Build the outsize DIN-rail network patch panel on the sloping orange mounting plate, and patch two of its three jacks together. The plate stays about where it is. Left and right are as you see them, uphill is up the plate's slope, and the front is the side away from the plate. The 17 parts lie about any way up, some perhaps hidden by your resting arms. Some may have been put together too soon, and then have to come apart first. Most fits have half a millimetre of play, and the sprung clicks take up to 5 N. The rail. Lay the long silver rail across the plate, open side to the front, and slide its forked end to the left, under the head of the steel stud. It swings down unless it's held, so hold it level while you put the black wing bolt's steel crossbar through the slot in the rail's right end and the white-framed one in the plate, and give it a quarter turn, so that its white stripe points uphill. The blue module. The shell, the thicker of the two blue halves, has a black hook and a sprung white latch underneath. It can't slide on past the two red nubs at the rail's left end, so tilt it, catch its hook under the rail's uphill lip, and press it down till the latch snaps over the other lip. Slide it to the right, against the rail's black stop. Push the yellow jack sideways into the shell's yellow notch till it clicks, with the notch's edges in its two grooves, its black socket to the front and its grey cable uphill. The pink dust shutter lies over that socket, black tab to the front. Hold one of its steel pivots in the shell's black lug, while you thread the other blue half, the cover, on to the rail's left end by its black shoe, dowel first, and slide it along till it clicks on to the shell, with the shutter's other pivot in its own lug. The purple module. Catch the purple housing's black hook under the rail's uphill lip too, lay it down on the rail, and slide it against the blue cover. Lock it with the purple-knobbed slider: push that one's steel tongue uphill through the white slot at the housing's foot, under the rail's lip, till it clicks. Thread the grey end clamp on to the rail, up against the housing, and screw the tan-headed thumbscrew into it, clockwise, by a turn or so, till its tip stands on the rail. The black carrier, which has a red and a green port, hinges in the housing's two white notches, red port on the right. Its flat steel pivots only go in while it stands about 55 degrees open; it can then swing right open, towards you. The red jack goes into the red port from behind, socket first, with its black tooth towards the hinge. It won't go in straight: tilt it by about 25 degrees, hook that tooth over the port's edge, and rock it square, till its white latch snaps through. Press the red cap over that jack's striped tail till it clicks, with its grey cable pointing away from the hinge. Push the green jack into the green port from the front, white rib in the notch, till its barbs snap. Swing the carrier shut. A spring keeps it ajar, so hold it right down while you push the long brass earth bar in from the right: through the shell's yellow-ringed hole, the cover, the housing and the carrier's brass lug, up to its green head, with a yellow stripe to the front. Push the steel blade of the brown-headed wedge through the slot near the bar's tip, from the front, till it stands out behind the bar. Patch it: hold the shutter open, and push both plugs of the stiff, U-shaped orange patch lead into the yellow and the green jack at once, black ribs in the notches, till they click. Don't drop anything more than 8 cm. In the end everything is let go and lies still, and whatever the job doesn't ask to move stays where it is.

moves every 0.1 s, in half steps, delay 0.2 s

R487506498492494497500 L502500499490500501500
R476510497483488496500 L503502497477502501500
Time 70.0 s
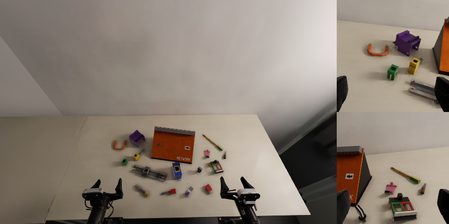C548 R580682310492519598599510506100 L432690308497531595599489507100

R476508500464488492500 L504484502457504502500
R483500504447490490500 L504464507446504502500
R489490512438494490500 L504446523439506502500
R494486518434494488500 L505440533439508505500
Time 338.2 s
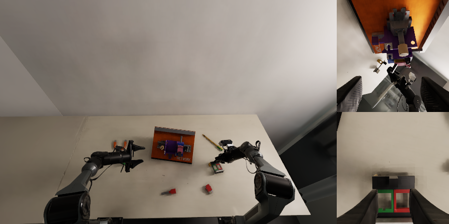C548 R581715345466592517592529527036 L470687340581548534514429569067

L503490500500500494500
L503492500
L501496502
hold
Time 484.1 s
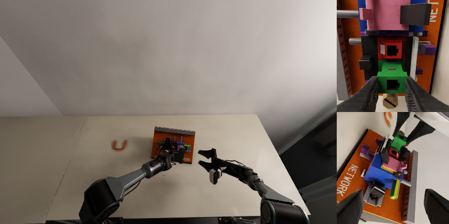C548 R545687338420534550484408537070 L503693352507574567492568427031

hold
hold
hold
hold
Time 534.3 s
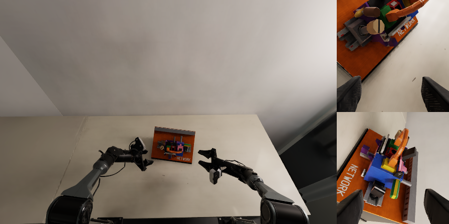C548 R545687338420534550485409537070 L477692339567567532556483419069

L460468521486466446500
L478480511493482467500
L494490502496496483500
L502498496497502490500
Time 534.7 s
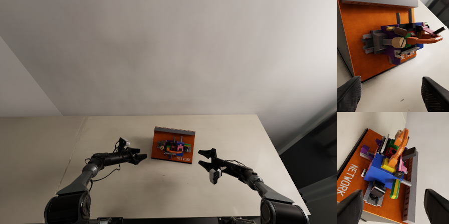C548 R545687338420534550485409537070 L469688343576549543565454439069

L503502495498504494500
L503502495498504494500
L503502495498504494500
L503502497498504494500
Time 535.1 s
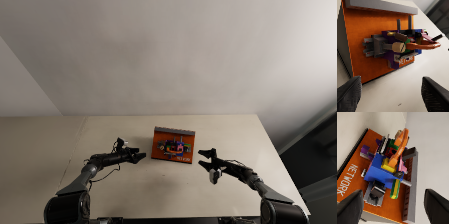C548 R545687338420534550485409537070 L468687343577545546564450441069

hold
hold
hold
hold
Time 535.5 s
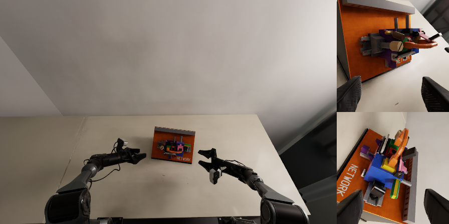C548 R545687338420534550485409537070 L468687343579544544562448441069

hold
R498502513495506504489
R497504527490512506489
R493514559478528514471
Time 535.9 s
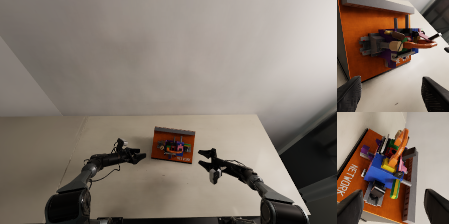C548 R545687338420534550485409538068 L468687343579543543561448441069

R489520589467544520477
R484524592470542520488
R481524582476534515500
R482516555487520509500
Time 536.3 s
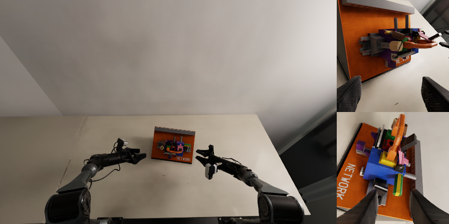C548 R543690343423535554493412547037 L468687343579543543561448441069

R484508537494512505500
R493500522497506503500
R497496515
R501494510
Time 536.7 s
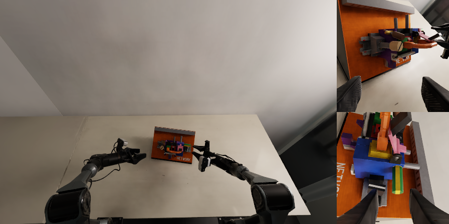C548 R539694353429537560505418557037 L468687343579543543561448441069

R499494508
R501494507
R501494507
R500494506
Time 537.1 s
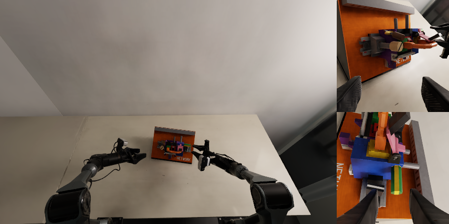C548 R539694354429537560506418557037 L468687343579543543561448441069

R500496503
hold
hold
hold
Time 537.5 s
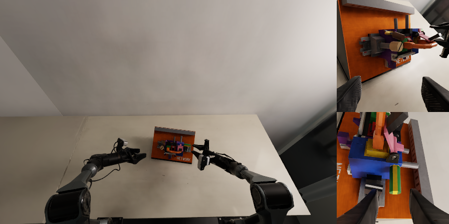C548 R539694354429537560506418557037 L468687343579543544561448441069

hold
R494500508501500502491
R488502513498500501491
R480508520498500501495
R477516520
R480518517
R489514512
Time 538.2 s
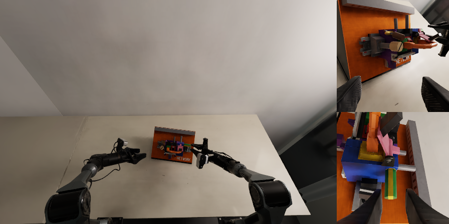C548 R537694357429536561507418557028 L468687343579543544561448441069

R491512511
R491512511
R488512510
R488512510
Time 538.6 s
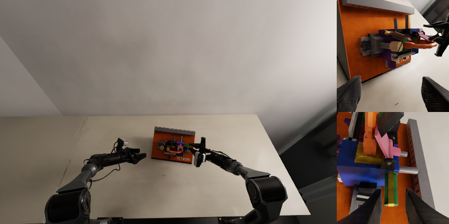C548 R535695359429536561508419558028 L468687343579543544561448441069

R486512512
R489512509
R494510505
R498508501
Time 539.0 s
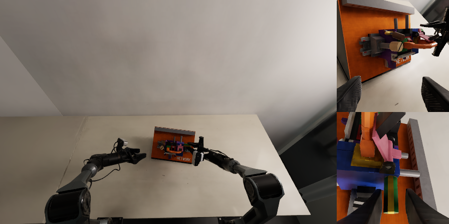C548 R533696360429536561508419558028 L468687343579543544561448441069

R500506500
R500506500
R500506500
R500504500
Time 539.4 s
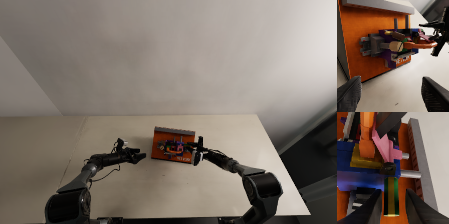C548 R532697361429536561508419558028 L468687343579543544561448441069

hold
hold
hold
R500500500500500500472
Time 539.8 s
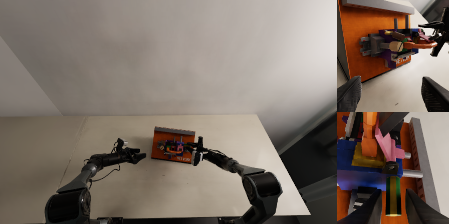C548 R532697361429537560507419558028 L468687343579543544561448441069

R500500500500500500472
R500500500500500500485
R500500500500500500485
R500500500500500500485
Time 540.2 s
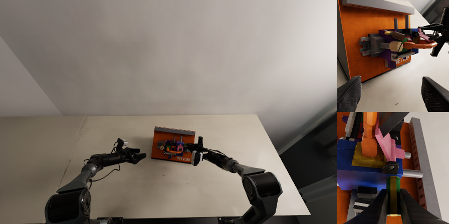C548 R532697361429537560507419558016 L468687343579543544561448441069

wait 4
R500500500486500502490
R501498502471498503490
R501498502457500505490
R500500497450500506490
R500500497463500506490
R500500497479500503490
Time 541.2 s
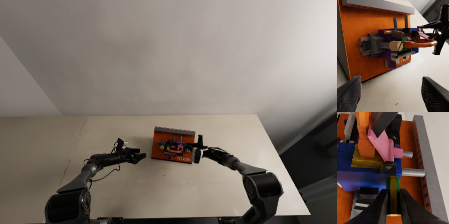C548 R532697361428544554508428569016 L468687343579543544561448441069

R500500497491500502490
hold
hold
R499500498498500501515
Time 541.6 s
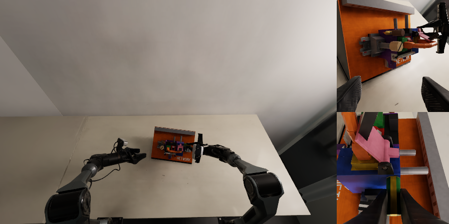C548 R532697361428549549509437577016 L468687343579543544561448441069

R499500498498500501515
R499500498500500500513
hold
hold
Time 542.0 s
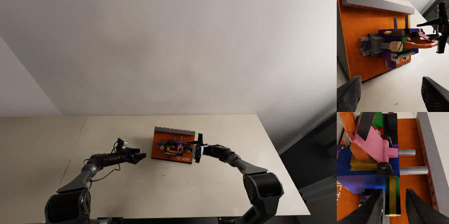C548 R532697361428549549509437577029 L468687343579543544561448441069

hold
hold
hold
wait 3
R509494495
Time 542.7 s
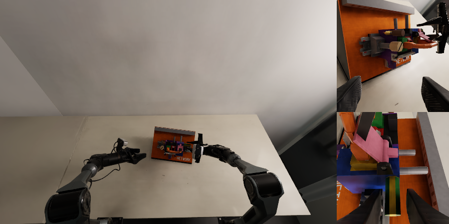C548 R532697361428549549509437577030 L468687343579543544561448441069

R516490488
R532478473502498499500
R544468459504496499500
R547464436522484495524
R546466418539472490524
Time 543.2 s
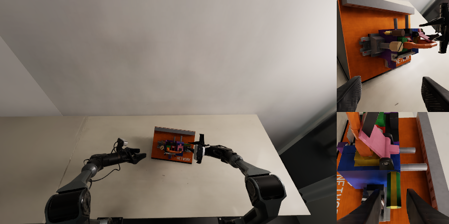C548 R534697360428550549509437577030 L468687343579543544561448441069

R535468406559464486528
R529468401572462483517
R519472421564470485509
R511472443552480490500
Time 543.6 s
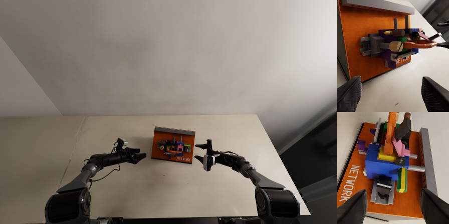C548 R543691347424543548495422562065 L468687343579543544561448441069

R505480472529490497500
R502486487514496501500
R502490496
R502492499
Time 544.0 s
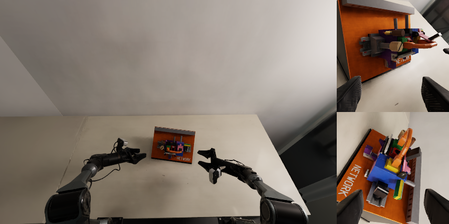C548 R544688338420536548483410539070 L468687343579543544561448441069

R502492499
R502494499
R502494499
hold
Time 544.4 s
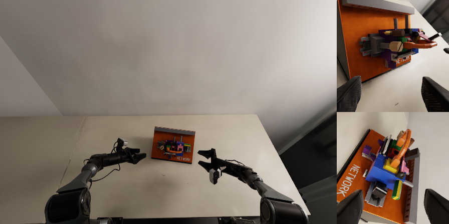C548 R544687338420535549483409538070 L468687343579543544561448441069

hold
hold
hold
hold
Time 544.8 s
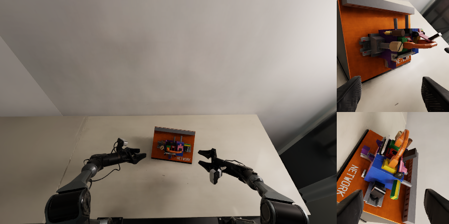C548 R545687338420534549484409537070 L468687343579543544561448441069

hold
hold
hold
hold
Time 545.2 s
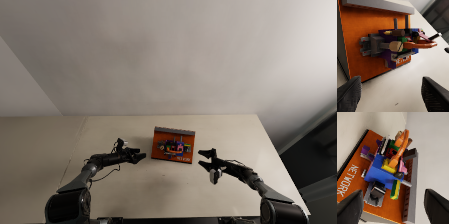C548 R545687338420534549484409537070 L468687343579543544561448441069

hold
hold
hold
hold
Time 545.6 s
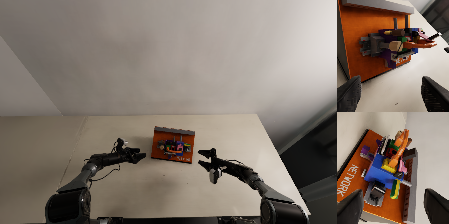C548 R545687338420534549485409537070 L468687343579543544561448441069

hold
hold
hold
hold
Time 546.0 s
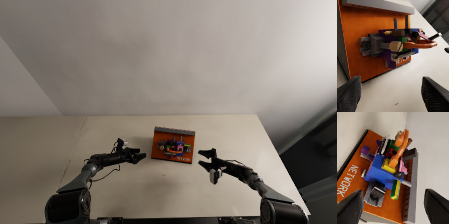C548 R545687338420534549485409538070 L468687343579543544561448441069

done
